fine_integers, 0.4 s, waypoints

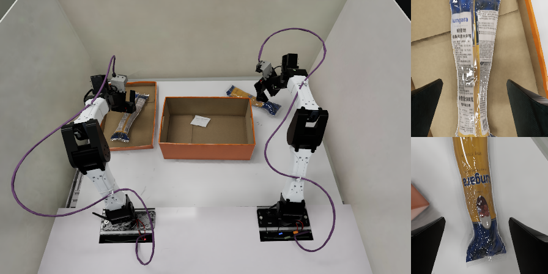R 559 -282 114, 50 47 -72, 74 -66 8, 84. L 497 370 100, 68 -16 -72, -22 -98 0, 85. Camera -165 4 933, 51 -1 -86, -2 -100 0
55862,-28240,11387,-24630,-11491,-10318,8410,49691,37024,10020,28160,-3150,11411,8506

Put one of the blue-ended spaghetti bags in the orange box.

57814,-25167,9421,-23185,-13303,-10004,8472,49677,37024,9993,28164,-3148,11402,8520
